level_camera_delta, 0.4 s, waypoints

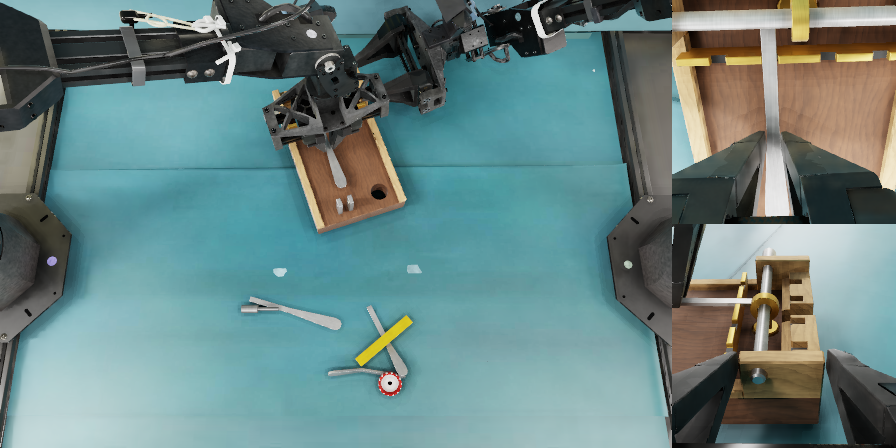R 37 633 406, -94 14 -31, -32 1 95, 45. L -14 633 306, 1 100 -2, 95 -1 32, 7. Camera 685, 0 96 28, 100 0 0

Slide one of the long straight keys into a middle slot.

R498501498500500500455 L497500513501500500493
